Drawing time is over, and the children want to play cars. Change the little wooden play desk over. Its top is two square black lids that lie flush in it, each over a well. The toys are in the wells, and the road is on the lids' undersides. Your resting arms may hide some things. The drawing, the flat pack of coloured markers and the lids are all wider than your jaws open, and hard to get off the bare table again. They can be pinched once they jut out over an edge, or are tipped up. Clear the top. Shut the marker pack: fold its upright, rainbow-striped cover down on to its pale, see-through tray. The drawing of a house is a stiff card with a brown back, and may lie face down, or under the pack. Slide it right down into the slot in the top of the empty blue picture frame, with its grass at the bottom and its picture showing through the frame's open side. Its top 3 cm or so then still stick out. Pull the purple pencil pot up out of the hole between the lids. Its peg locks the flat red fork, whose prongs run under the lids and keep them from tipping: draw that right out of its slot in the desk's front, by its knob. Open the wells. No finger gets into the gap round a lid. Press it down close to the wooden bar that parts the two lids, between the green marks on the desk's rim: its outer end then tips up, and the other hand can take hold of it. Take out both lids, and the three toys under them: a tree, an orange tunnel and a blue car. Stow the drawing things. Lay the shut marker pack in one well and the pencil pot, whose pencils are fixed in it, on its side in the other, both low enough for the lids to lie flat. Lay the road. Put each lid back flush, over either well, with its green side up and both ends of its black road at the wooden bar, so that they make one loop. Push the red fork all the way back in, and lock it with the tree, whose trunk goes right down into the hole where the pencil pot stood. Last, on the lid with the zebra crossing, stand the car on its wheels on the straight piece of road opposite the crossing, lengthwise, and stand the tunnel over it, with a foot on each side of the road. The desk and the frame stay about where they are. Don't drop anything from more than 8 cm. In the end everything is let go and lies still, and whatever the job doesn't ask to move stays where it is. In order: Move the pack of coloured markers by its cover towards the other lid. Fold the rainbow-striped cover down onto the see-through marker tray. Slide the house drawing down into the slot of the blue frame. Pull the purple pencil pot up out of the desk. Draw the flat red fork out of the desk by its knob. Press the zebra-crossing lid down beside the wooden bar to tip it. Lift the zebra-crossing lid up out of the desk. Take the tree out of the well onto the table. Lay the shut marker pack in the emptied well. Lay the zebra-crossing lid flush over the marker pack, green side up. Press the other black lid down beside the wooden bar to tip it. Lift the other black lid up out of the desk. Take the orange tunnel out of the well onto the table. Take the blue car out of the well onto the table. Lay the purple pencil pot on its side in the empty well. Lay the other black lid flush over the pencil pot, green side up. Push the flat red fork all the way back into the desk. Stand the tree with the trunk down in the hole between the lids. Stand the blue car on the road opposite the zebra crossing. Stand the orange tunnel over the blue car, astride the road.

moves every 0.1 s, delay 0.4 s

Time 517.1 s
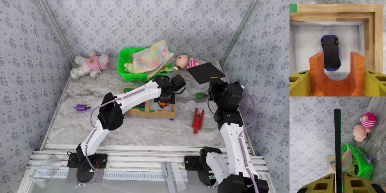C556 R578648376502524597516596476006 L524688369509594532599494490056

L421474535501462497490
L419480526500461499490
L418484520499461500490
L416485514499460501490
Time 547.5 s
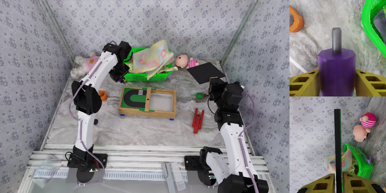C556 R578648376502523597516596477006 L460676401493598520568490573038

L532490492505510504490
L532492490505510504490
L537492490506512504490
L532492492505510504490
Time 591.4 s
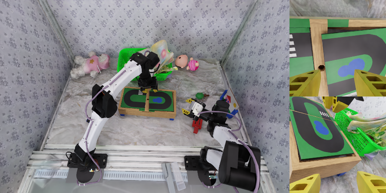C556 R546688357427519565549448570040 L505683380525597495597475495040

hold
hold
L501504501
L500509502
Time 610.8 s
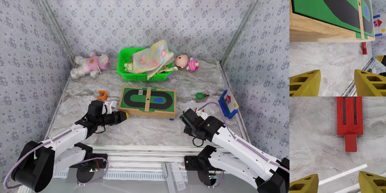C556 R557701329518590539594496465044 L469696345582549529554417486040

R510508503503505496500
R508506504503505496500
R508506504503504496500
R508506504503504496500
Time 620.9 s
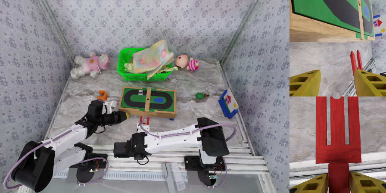C556 R487700311505589546599500489021 L469696345582549529554417486040

R507501505504500496490
R506502503503500496490
R506502501501500497490
R505501499
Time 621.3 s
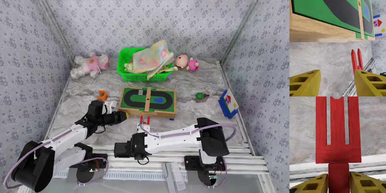C556 R488701312506588548599499490021 L469696345582549529554417486040

R504501499
R503500499
hold
hold
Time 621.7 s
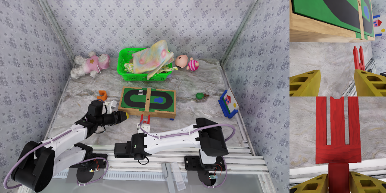C556 R489701313508586551599497490021 L469696345582549529554417486040

hold
hold
hold
R500500500
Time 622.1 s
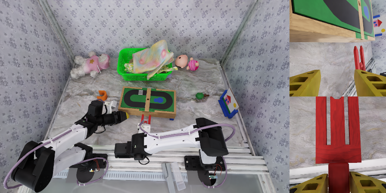C556 R490701313509586551599496490021 L469696345582549529554417486040

R500500501
R500499503500499500490
R500498505
R500497507
R499497508
R499497509
R498496509
R497496509
R496495508501499503490
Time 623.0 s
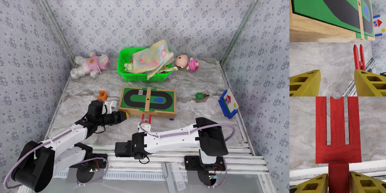C556 R491701314510586551599494490021 L469696345582549529554417486040

R495495507501499504490
R494495507501499504490
R494495507500499504490
R500500500500500500490
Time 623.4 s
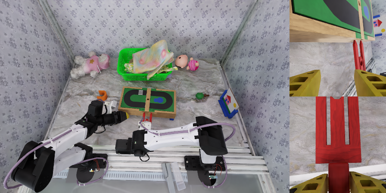C556 R492702317512586550599492490021 L469696345582549529554417486040

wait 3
R500500498
R499500495
R499500491
R499500488
R498500487
R497499490
R496498493500501502490
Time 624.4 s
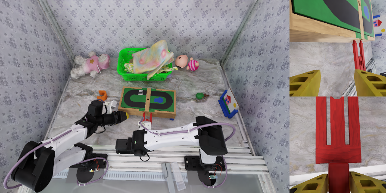C556 R492702317512586550599491490021 L469696345582549529554417486040

R494496498500501504490
R492494501501501505490
R492494502501501505490
R491493503501501506490
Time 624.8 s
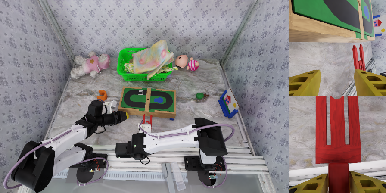C556 R493702314513585551599490491021 L469696345582549529554417486040

R490492504501500507490
R490493503501500507490
R490493503501500507490
R490493503501500507490
R490493503501500506490
R491492503501500506490
R491492503501500506490
R491493503501500506490
R492493502501500505490
R494493501501500504490
R497494500
R498496500
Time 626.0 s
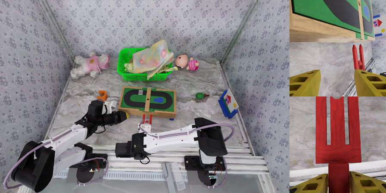C556 R492702314512585551599492491021 L469696345582549529554417486040

R498497500
R498499499
R498499499
R498499499
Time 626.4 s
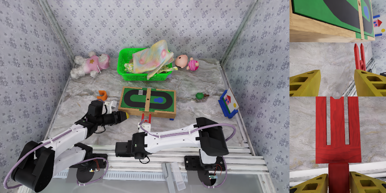C556 R491701315509585552599495491021 L469696345582549529554417486040

hold
hold
hold
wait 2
R501501501
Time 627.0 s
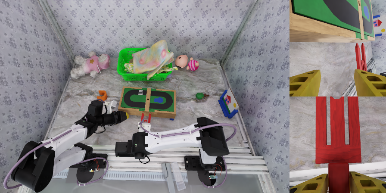C556 R490700315508585552599496491021 L469696345582549529554417486040

R501502502
R502502504
R502502506
R502502508
R502502508
R502502508
R503502508
R503502506
R503502505
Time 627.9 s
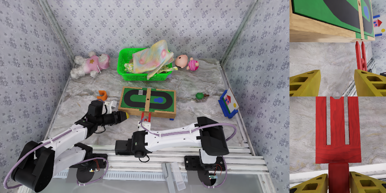C556 R490700316509585552599496490021 L469696345582549529554417486040

R503502503499499499490
R503502502
R503503502497499499490
R503503502496499500490
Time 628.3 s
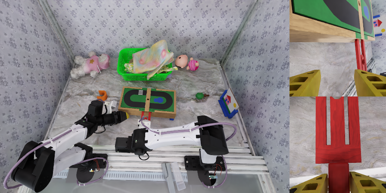C556 R490700318509585552599496490021 L469696345582549529554417486040

R503503504496499500490
R503503504496499500490
R502503505497499500490
R502503505
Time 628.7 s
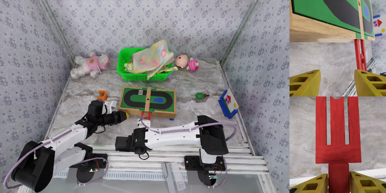C556 R490700319509585551599496490021 L469696345582549529554417486040

R502503505
R503503506
R503503506
R503503507
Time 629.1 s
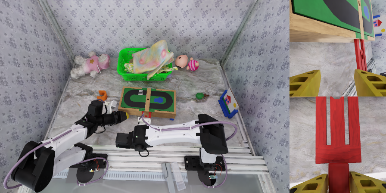C556 R490700321509586551599495490021 L469696345582549529554417486040

R503503507499499500490
R503503507
R503503507
R503503508
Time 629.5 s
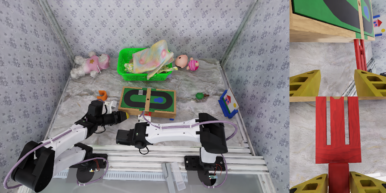C556 R491700324510586550599495489021 L469696345582549529554417486040

R503503509
R503503509
R503503509
R503503509
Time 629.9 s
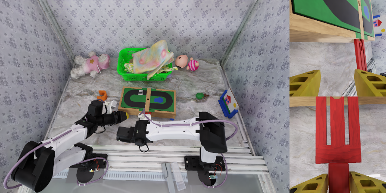C556 R491700326510586550599495489021 L469696345582549529554417486040

R502503507
R502503507
R502503507
R502503509500498501490
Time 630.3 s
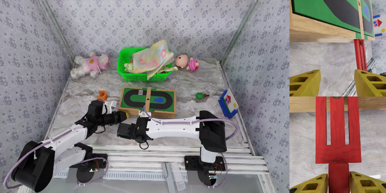C556 R491700329510586550599495489021 L469696345582549529554417486040

R502503510
R502503510
R502503510
R502503507
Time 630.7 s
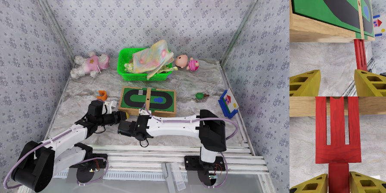C556 R492700332510586550599495489021 L469696345582549529554417486040

R502503507
R502503508
R502503510
R502503510
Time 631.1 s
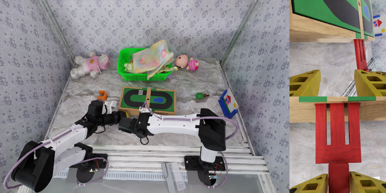C556 R492700334510586550599495490021 L469696345582549529554417486040

R501503510
R501503510
R500503509
R500503509
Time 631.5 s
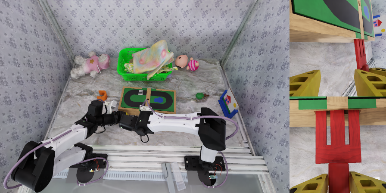C556 R492700337510586550599495490021 L469696345582549529554417486040

R500503510
R500503511
R499503512
R499503512
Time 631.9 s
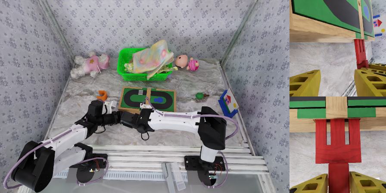C556 R493700339510586550599494490021 L469696345582549529554417486040

R499503512
R499503511
R499503511
R499503512
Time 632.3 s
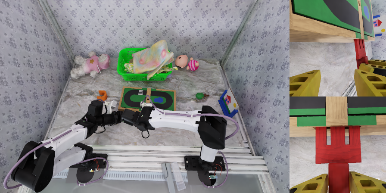C556 R493700342509586550599495490021 L469696345582549529554417486040

R499503514502500501490
R499503515
R499503515
R499503516
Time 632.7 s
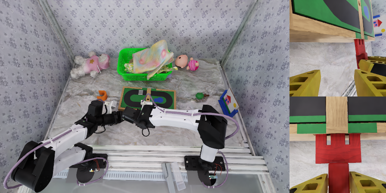C556 R493700344509587549599495491021 L469696345582549529554417486040

R498503515
R498503516
R498503517
R498503518
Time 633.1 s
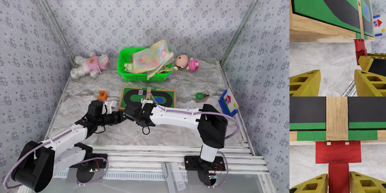C556 R494700346508587549600496491021 L469696345582549529554417486040

R500500500500500500490
hold
hold
hold
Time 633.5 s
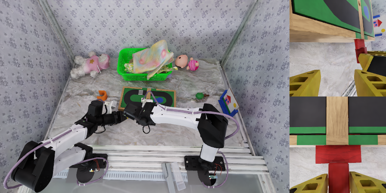C556 R494700347508587549600495492021 L469696345582549529554417486040

R499500503
R500500504
R500500507
R500500510
R500500511
R501500513
R501499516502501500490
R502499517505501500490
R501498519508501501490
R502498520511502501490
R502498520511502501490
R502498519510502501490
R502497515508501501490
R501497514507501501490
R501497513507501501490
R501497512507501501490
R501497511506501501490
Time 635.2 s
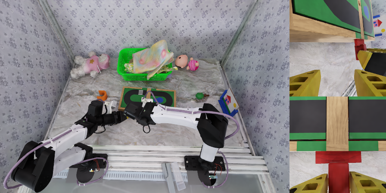C556 R494700348508585551600496492021 L469696345582549529554417486040

R501496508505501501490
R501496507505501500490
R501496507505501500490
R501496507504501500490
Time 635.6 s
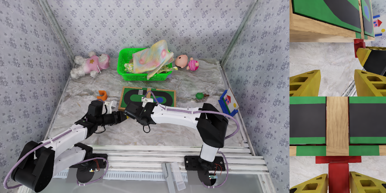C556 R494701350507584553600496492021 L469696345582549529554417486040

R501496507504501500490
R501496507504501500514
R501496507504501500513
R501496507504501500512
